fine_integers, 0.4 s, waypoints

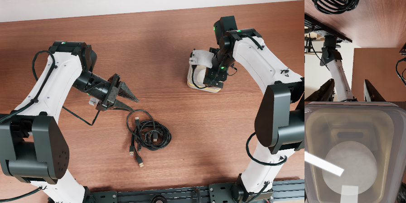R 413 -206 64, 10 8 -99, 95 -30 8, 90. L 273 76 181, -34 -79 -51, 93 -37 -4, 28. Camera 72 30 786, 32 -2 -95, -7 -100 0
41340,-20627,6383,25212,18609,2022,9043,27325,7630,18082,19304,13434,-11322,2813

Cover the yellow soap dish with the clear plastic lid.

41375,-20683,5310,25375,18618,1595,8638,27331,7631,18069,19293,13451,-11314,2908
